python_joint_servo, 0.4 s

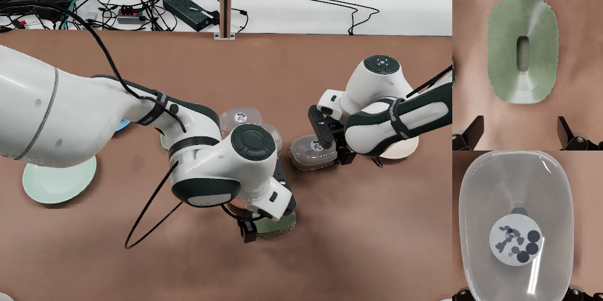R joints 7 26 14 -131 -15 156 -70, 478 -322 2, 0 0 -100, 97 23 0, 83. L joints -42 34 -26 -111 21 138 -5, 247 -40 57, -1 0 -100, -97 -24 1, 88. Camera 0 0 802, 51 0 -86, 1 -100 1
right.servo_j([0.124, 0.461, 0.248, -2.295, -0.259, 2.720, -1.216])
right.gripper.move(0.083)
left.servo_j([-0.740, 0.590, -0.459, -1.932, 0.366, 2.417, -0.084])
left.gripper.move(0.088)

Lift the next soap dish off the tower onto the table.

right.gripper.move(0.073)
left.servo_j([-0.739, 0.594, -0.459, -1.928, 0.382, 2.420, -0.088])
